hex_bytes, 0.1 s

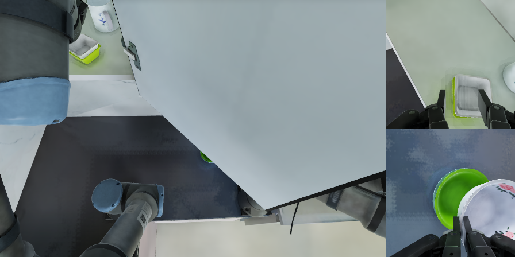R 144 854 398, -31 95 -3, -94 -32 -8, 6. L -274 288 378, -42 73 54, 50 -31 81, 40. Camera 975, 2 87 49, 100 -2 0

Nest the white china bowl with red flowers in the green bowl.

8017FF7FA8007FC7F7FFF8008008008008008008B2
